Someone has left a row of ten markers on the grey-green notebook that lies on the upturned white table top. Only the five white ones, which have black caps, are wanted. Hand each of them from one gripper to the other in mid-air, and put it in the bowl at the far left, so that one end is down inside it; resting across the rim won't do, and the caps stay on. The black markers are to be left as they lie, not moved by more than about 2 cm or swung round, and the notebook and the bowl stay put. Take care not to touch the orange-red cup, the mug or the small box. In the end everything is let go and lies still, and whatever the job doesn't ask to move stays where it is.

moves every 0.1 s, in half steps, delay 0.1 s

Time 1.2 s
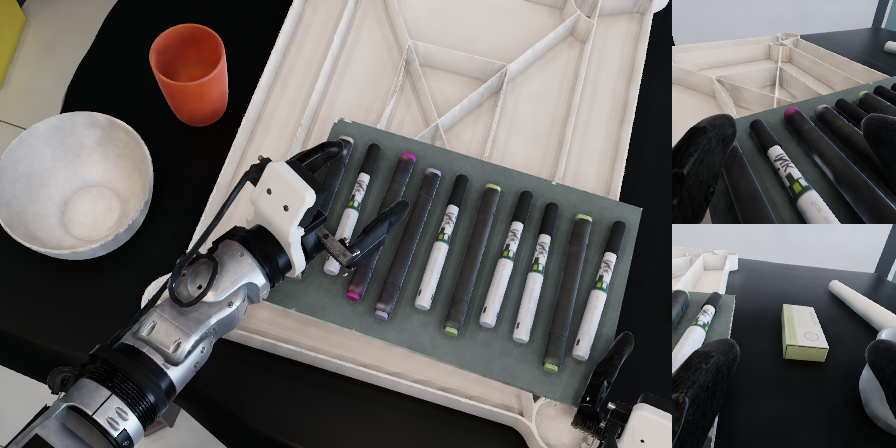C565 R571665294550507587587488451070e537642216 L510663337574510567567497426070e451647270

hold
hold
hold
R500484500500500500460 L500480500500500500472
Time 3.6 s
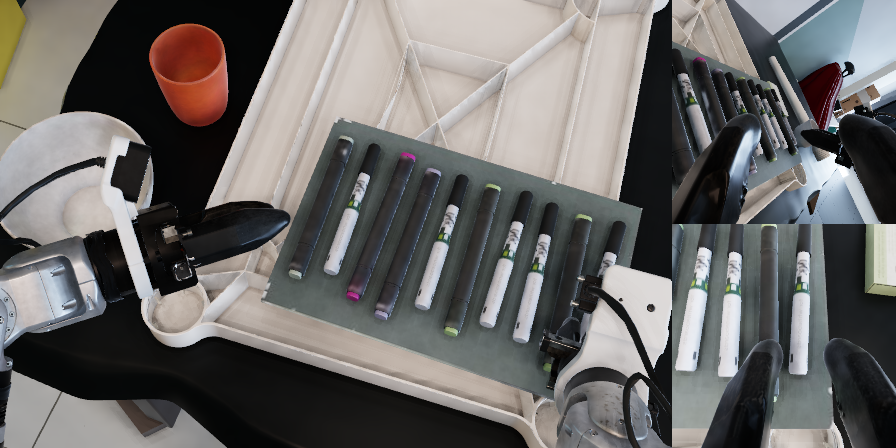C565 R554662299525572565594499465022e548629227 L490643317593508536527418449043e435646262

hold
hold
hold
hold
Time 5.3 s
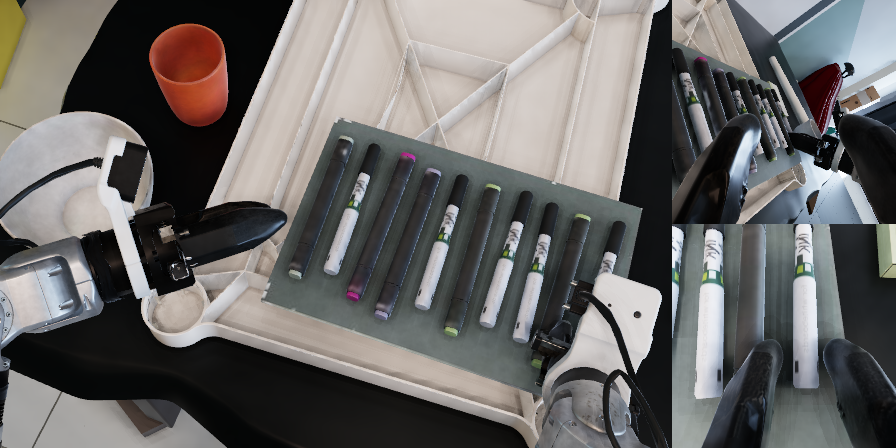C565 R555672301527572564592501460022e545632229 L490643317593508536527418449043e435646262

R502502499498498497478 L500498500
R501504497499498498488
R501502497499500498488
R499478498502496499488
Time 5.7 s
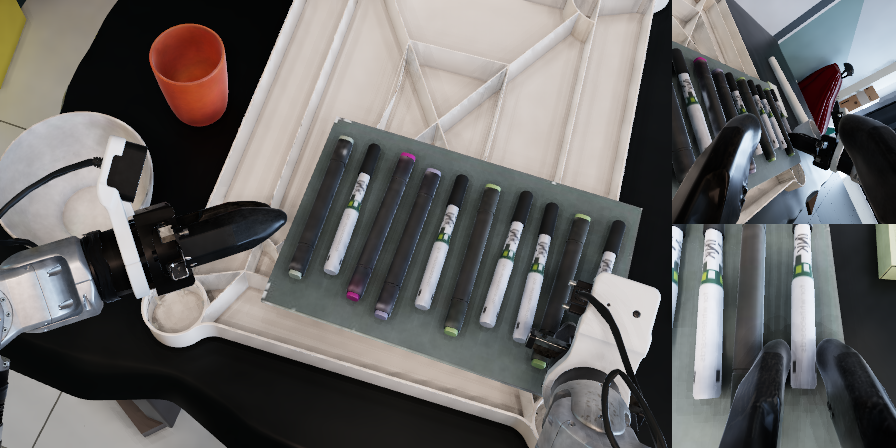C565 R555672301527571564592501460013e545632228 L490642317593508536527418449043e435646262

R499454498504494499490
R471426507519480499490
R446410520532470500490
R414422526539460500490
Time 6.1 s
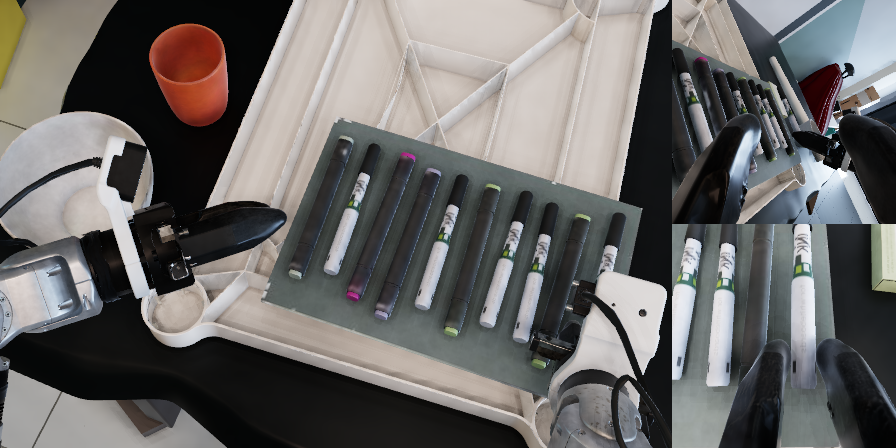C565 R550662302519565573596502472013e547631226 L490643317593508536527418450043e435646262

R394442528540458502490
R385458529542458498490
R383464530542460498490
R380468530544458497490
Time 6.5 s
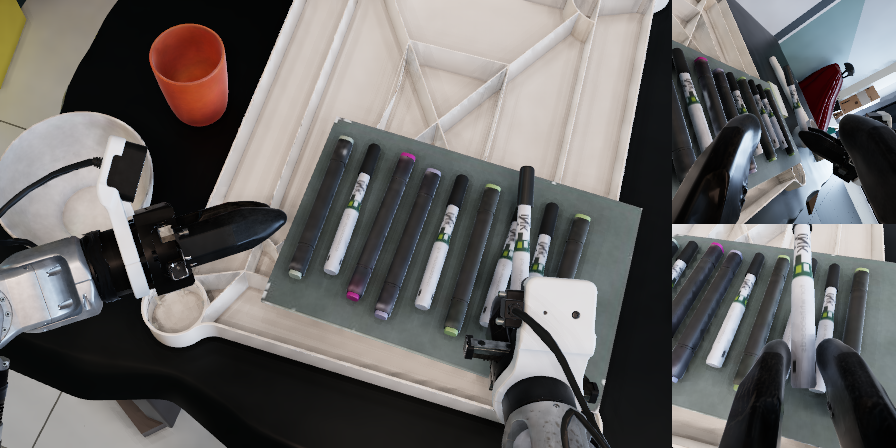C565 R530657306499548588600507498013e545634224 L490642317593508536527418450043e435646262

R382470529542458498490
R382472526542460498490
R389474524539462498490
R411480518532470498490 L517504508
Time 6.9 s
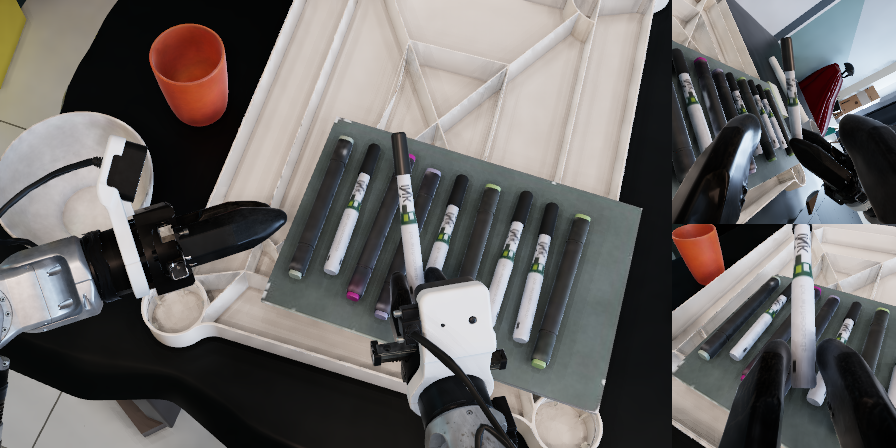C565 R510654310477528593597504523013e540638226 L490642317593508536527418449043e436646263

R430484513525474498490 L536508514
R460486508516486499490 L553516522
R479488504510494501490 L561520522
R492490503506498501490 L555518521
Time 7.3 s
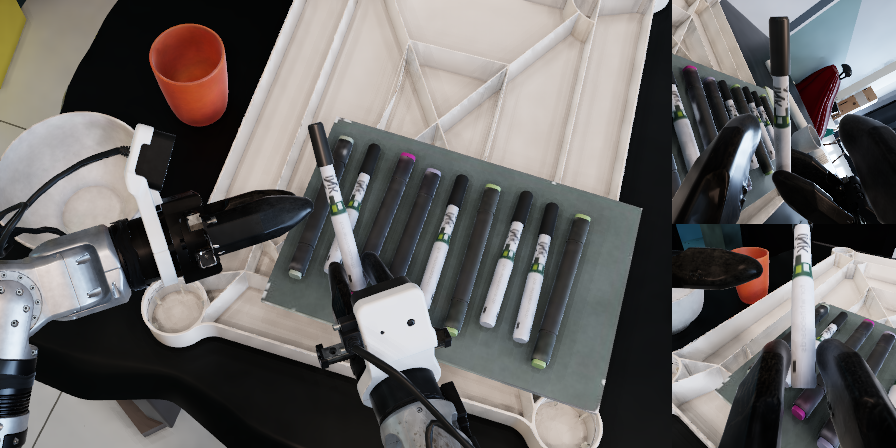C565 R504653311470521593595500531013e538640228 L498642321593506536525418448043e439646265

R494490502 L548518518
R497492502 L528516510
R497490502 L516512502
R497490502 L506508498
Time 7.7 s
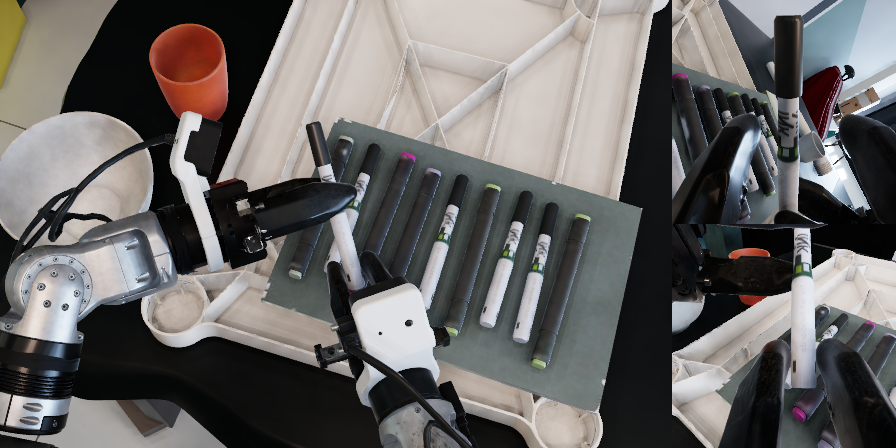C565 R504653311470520593595501531013e538640228 L503644323593507536526418449043e444647268

R498494501 L506506498
R498494501 L506506498
R498496501 L504506499
L504504499
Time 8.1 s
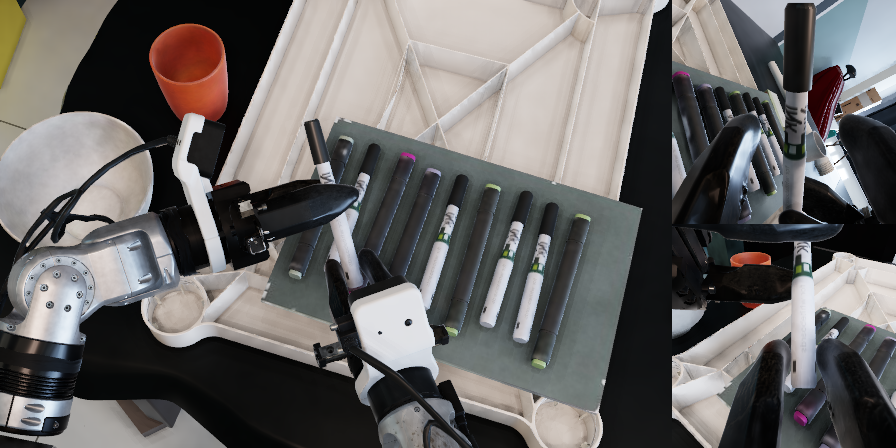C565 R504652312470520593595501531013e538640228 L504644323593508536527418449043e444647268

hold
hold
hold
hold
L500500500500500500460
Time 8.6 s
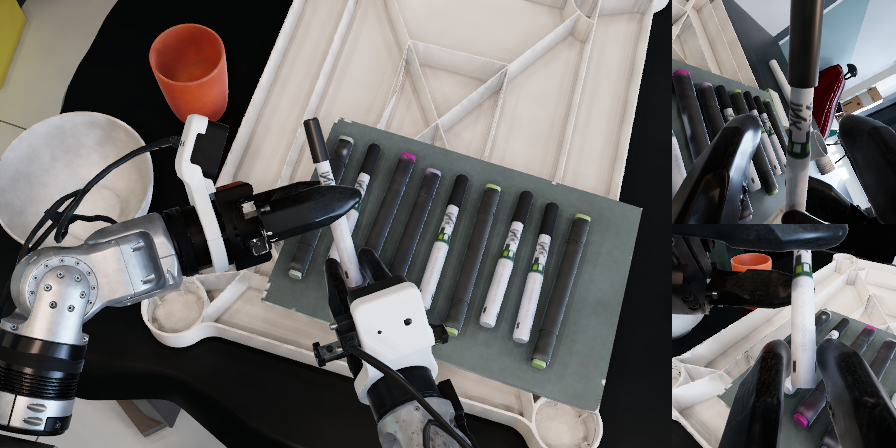C565 R504652312469519593595501531013e538640228 L504644323593508536527418449043e444647268

L500500500500500500460
L500500500500500500471
L499500498502500499488
L499500498502500499488
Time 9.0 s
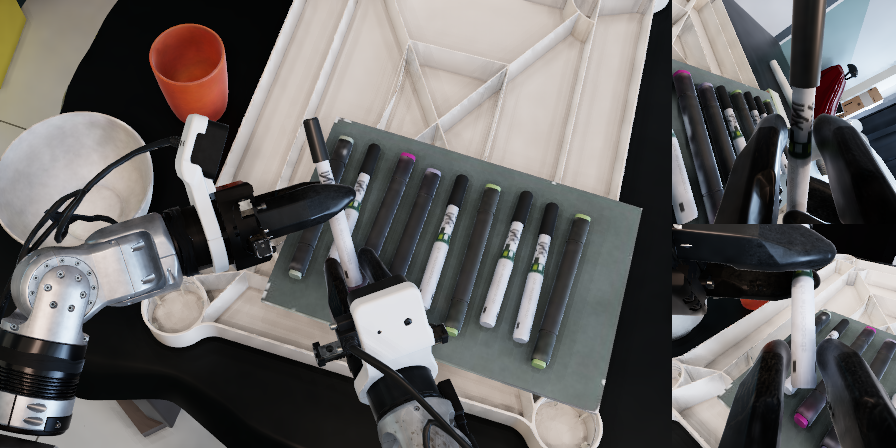C565 R504652312469519593595501531013e538640228 L504644323593508536527418449014e444647268

L499500498500500500488
hold
hold
hold
hold
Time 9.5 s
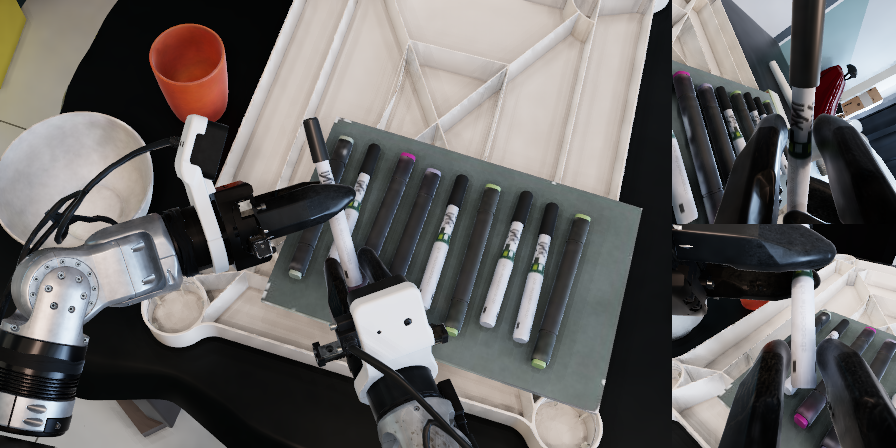C565 R504652312469519593595501531013e538640228 L504644323593508536527418449014e444647268

hold
hold
R500500500500500500514
R501500497500500500509
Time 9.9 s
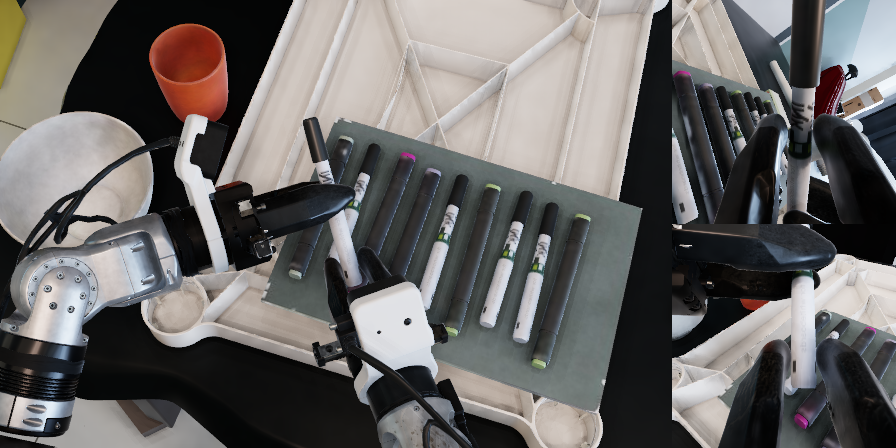C565 R504652312469519593595501531014e538640227 L504644323593509536527418449014e444647268

R506498484500500500507 L499498503
R509494470 L498492508
R520498462497504499500 L484486523
R526498463496506501500 L468484536
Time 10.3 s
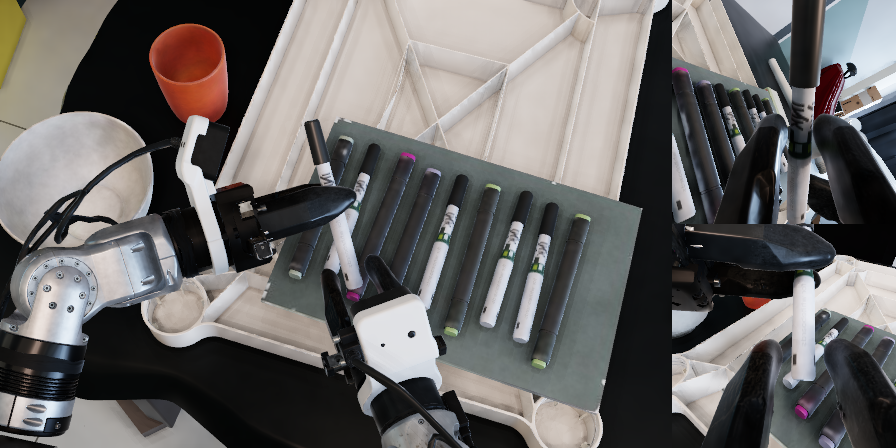C565 R505651308469519593595500531022e539639225 L504644323593509535527418449014e443646269

R537504473487514502500 L438490544497486514490
R545510482479520502500 L417498541493474526490
R553516489472524502500 L398502542493466536490
R555520492471526500500 L392504541493464541490
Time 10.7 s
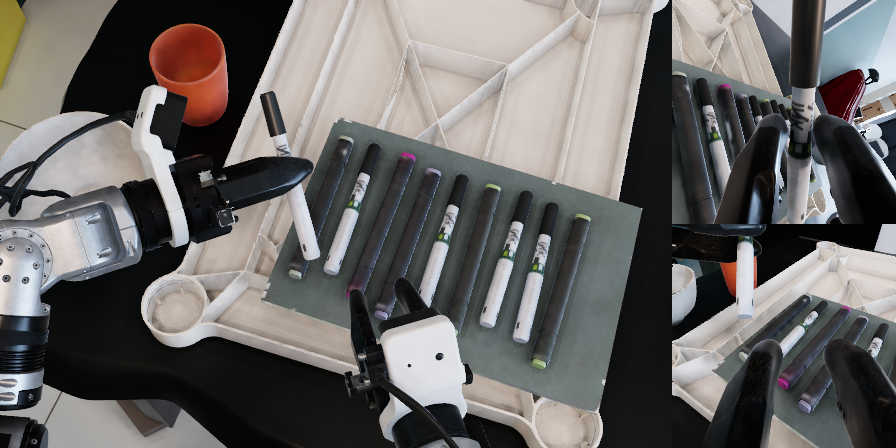C565 R512652304479528594598503521022e542638221 L491644330586523545544421456014e439644272

R557520495471526500500 L390506540493462541490
R557522495472526502500 L389508538493462541490
R559522494471526500500 L389506538492464539490
R560522496471528500500 L387506540491462540490e451468513
